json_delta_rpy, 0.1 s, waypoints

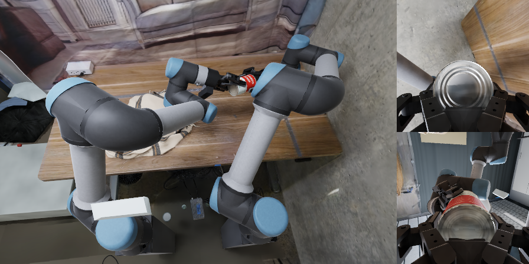R 520 -255 284, -42 89 17, -90 -43 1, 71. L 502 -220 290, -5 -92 -40, 39 35 -85, 63. Camera -86 -14 967, 49 -3 -87, -8 -100 -1

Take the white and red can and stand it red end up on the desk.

{"right": {"position": {"x": -0.5, "y": -0.5, "z": -0.2}, "rotation": {"roll": 0.0, "pitch": 0.0, "yaw": 0.2}, "grip": 0.51}, "left": {"position": {"x": 0.0, "y": -0.1, "z": 1.1}, "rotation": {"roll": 0.0, "pitch": 0.2, "yaw": -0.2}, "grip": 0.27}}
